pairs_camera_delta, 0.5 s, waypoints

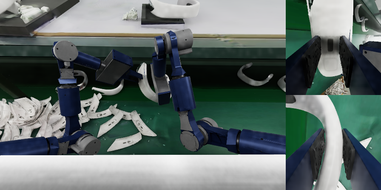R 84 20 603, 13 52 84, 14 83 -54, 20. L -22 -81 582, 75 17 64, 64 -42 -64, 23. Base. Head 0 52. Camera 676, 0 -62 -78

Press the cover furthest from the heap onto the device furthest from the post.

R: position x=-1 y=-1 z=-1 rotation rx=+0.4 ry=-0.3 rz=-0.3 grip=-20 | L: position x=+4 y=-9 z=+7 rotation rx=+0.0 ry=+0.4 rz=+0.5 grip=-1
